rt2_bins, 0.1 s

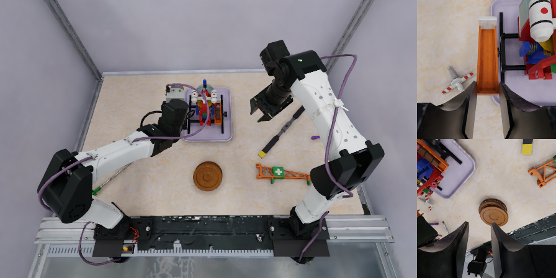R 314 -161 253, 26 7 -96, -74 -63 -25, 30. L 382 119 154, 89 3 -45, 0 -100 -7, 29. Camera -114 -18 855, 49 2 -87, 0 -100 -2

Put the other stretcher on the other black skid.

0 128 128 128 128 128 128 166 129 127 123 128 128 128 255
